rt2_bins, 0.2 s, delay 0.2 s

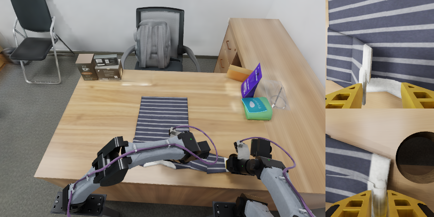R 187 -316 37, 33 25 -91, 1 -97 -26, 11. L 218 -18 77, 39 37 -84, 2 -92 -39, 37. Camera -72 -22 818, 58 3 -81, 6 -100 0

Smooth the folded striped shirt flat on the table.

0 135 142 154 110 127 128 255 124 123 141 123 125 128 152
